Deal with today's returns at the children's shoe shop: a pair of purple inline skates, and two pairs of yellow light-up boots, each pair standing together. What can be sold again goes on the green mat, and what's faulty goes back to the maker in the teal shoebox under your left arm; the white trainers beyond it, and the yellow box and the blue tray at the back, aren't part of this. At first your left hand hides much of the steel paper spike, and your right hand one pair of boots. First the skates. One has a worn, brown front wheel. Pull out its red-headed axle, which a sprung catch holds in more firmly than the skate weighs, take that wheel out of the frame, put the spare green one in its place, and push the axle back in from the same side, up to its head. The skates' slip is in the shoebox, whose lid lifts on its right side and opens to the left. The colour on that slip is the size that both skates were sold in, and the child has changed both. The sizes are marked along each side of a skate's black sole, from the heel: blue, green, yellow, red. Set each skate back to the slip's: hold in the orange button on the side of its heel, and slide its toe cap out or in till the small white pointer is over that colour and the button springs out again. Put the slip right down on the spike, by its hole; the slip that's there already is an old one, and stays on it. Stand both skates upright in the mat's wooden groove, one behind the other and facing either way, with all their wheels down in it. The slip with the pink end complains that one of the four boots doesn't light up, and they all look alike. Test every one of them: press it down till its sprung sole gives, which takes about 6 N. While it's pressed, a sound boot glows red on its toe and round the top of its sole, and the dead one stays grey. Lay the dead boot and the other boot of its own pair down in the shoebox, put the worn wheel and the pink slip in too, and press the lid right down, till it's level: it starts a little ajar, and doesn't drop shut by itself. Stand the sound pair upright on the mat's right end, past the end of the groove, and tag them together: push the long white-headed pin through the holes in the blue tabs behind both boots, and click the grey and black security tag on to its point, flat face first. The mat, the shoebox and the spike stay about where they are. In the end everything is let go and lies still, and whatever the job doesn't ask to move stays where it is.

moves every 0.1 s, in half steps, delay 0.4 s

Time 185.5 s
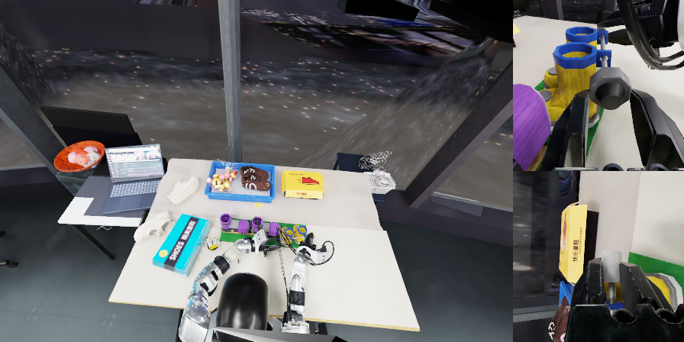C547 R575731368546532583506592461014e546731284 L541732359597511521521498402029e467717314

L517500508
R496500500 L519502506
L519502504
L523500504
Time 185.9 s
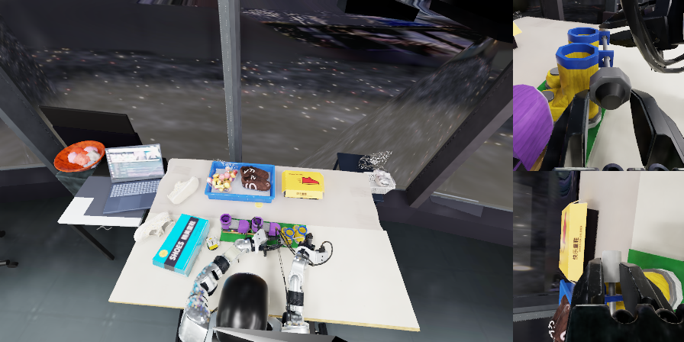C547 R573731367547532582506592461014e545731284 L541732360597511521521499402029e467717314

L514500502
L506500501
R496500502
R496500502
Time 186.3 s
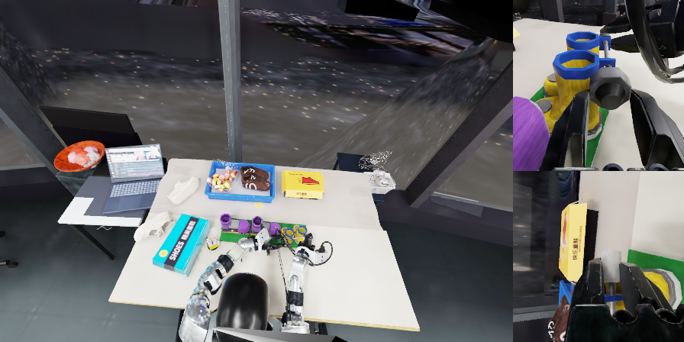C547 R573731367547532582506592461014e545731284 L545732360597510521521499402029e471716315

R496500502
hold
hold
hold
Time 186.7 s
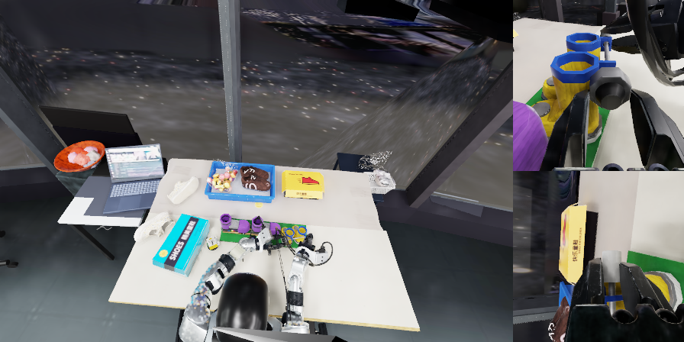C547 R574731367548532582506592461014e545732284 L545732361597511521521499402029e472716315

hold
R498500500 L502500498
R500500500
L500500498
R500500500500500500528 L500500498500500500516
R500500500500500500528 L502500498500500500516
R504500500500502502522 L502500496500502500514
R510498497502504502505 L500504498
R508498497 L500504498
R508498499
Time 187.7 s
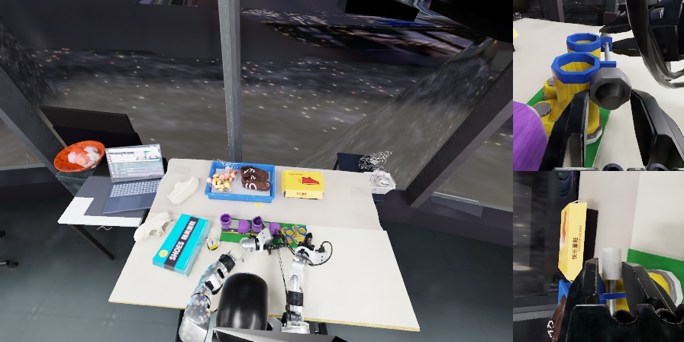C547 R573731367546532583507591460028e545732284 L546731361597511521521499402036e472716315

R506498499
hold
hold
R503498490 L490498497
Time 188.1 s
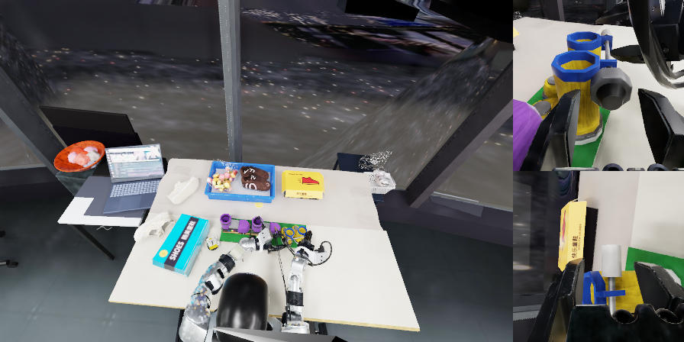C547 R573731367546532582507592460041e545732284 L545732361597511521521499402044e472716315

R504496481 L477496495
R507486471 L466490484
R508478467 L461490478
R524456449 L450468451
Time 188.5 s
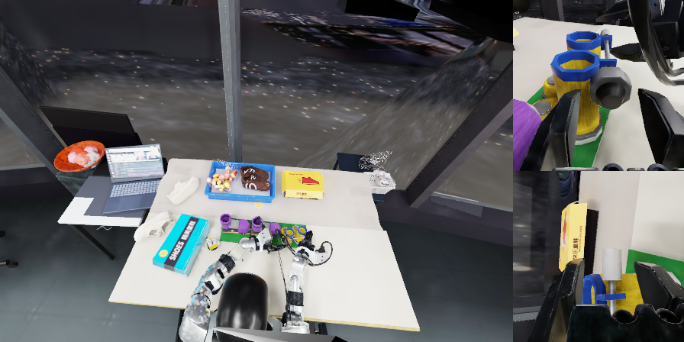C547 R574731367547532582507592460041e545732284 L545732361597511521521499402044e471716315

R539438433 L441450426
R529450452 L461456440
R510472479 L490468465
R500496496 L503486494
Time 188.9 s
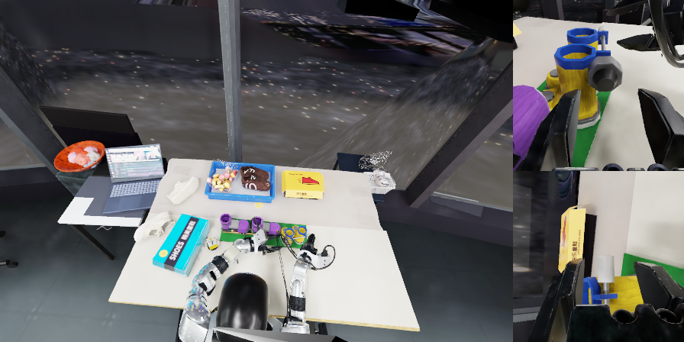C547 R576730362548532582507591460041e547732280 L539731358597512521521500402044e464717314

L496494502
L496496504
L496496504
L496498504
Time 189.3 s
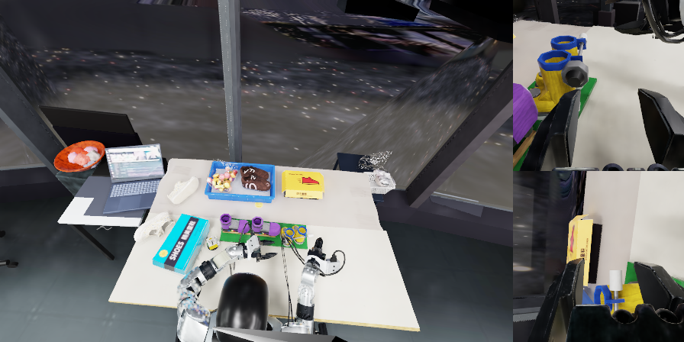C547 R580723355547532582507592461041e551732276 L533726349597512519519501402044e453718310

hold
hold
hold
hold
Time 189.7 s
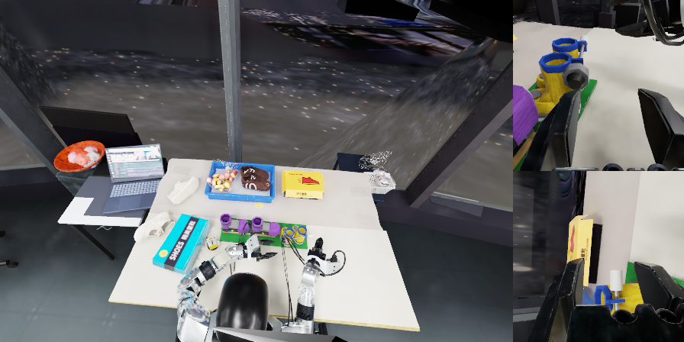C547 R580722355547532582507592461041e551732276 L533725350597511520520500402044e453718310

hold
hold
hold
hold
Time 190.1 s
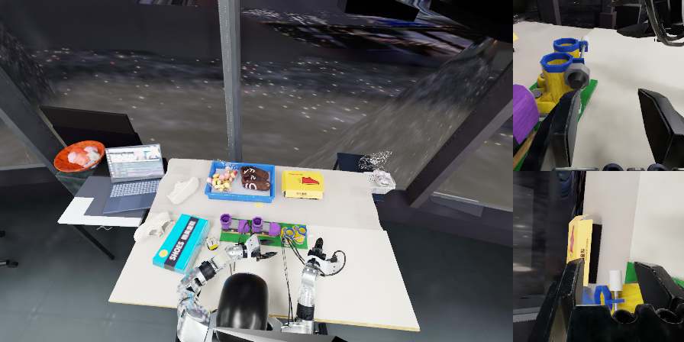C547 R580722354547532582507592461041e551732276 L533725350597511520520499402044e453718310

hold
hold
hold
hold
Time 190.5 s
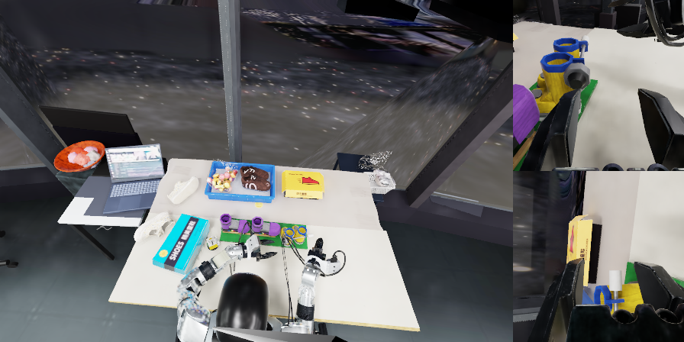C547 R580723354547532582507592461041e551732276 L533725350597511520520499402044e453718310

hold
hold
hold
hold
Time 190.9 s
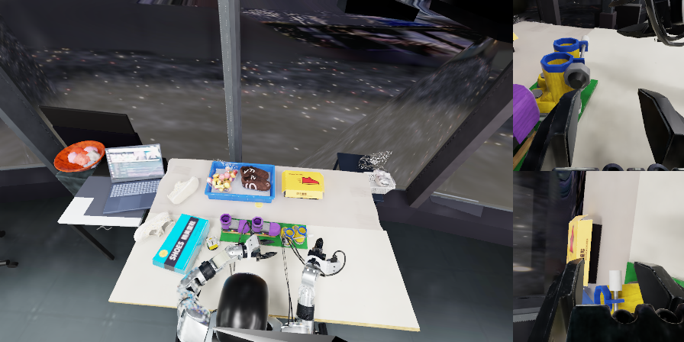C547 R580723354547532582507592461041e551732276 L533725350597511520520499402044e453718310

done
